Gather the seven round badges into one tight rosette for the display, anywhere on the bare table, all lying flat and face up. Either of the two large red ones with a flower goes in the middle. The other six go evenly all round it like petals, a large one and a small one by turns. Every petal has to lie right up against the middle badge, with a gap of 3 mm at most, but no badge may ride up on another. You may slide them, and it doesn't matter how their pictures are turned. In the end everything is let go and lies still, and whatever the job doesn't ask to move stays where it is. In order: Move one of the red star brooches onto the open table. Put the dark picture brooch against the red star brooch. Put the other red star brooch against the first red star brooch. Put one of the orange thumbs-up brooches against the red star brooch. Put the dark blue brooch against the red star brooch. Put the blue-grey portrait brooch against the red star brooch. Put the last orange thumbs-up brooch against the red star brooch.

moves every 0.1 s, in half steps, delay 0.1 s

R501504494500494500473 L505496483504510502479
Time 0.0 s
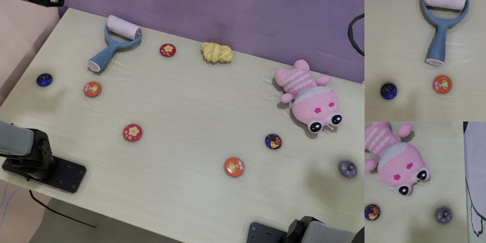C564 R595605318515588544595500469098 L424608371516589542595497470098

R500510489498488499473 L512492468506518501479
R477538499491454501487 L529516447500546504490
R455560509487426501500 L547540431492572508500
R435582513483394499500 L570572428489602515500
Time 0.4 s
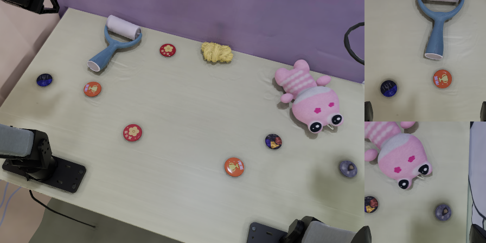C564 R593610318509591541598499480072 L425610366518590539592499460078

R427594517480376496500 L583586434492622518500
R422600519480362491500 L589590430496634520500
R423602517483358488500 L588588427500638520500
R426602514487356484500 L587598424497638523500
